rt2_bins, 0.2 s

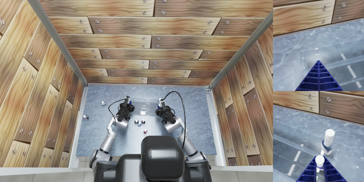R 499 -116 103, 77 25 -58, 31 -95 0, 16. L 546 126 86, 81 -27 -51, -32 -95 0, 0. Camera 34 55 1302, 45 1 -89, -1 -100 -2

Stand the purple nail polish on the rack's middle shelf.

0 129 129 130 128 126 129 249 128 128 128 128 128 128 255
